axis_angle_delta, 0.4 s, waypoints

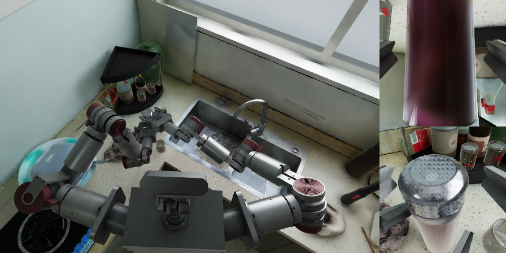R 540 202 175, 67 59 -45, 66 -75 -1, 82. L 538 202 87, 85 13 -51, -15 99 0, 82. Camera -192 -30 1200, 54 0 -84, 4 -100 2

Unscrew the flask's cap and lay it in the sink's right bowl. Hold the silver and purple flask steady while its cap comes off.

right position: -0.1 0.3 0.3; rotation: -0.50 -0.10 0.86 0.9; gripper: 5.0
left position: -0.1 0.0 0.0; rotation: -0.22 -0.59 -0.77 0.4; gripper: 4.8
